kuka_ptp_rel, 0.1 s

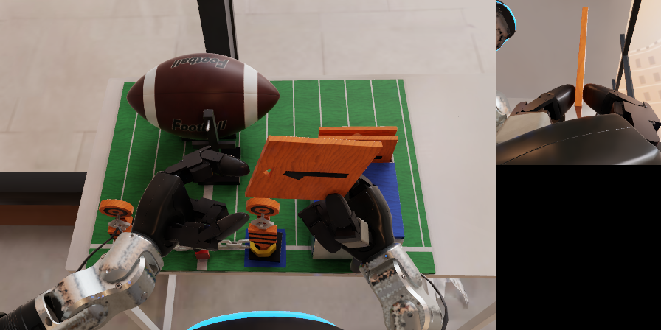R joints 0 -5 -4 -10 56 20 24, 265 -76 254, -9 53 84, 100 4 8, 6, tips -11 80 125, -11 94 123, -48 44 59. L joints -28 64 -44 -36 -76 1 33, 263 24 270, -3 -97 24, 100 -3 -1, 48, tips 12 58 125, 13 117 133, 47 44 55. Camera 3 -6 757, 52 3 -85, -3 -100 -5

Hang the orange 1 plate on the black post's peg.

R: GRIP(0.0)
L: PTP_REL {A1 -1.09, A2 -1.36, A3 -0.50, A4 -0.47, A5 0.12, A6 0.83, A7 1.59}
L: GRIP(44.5)
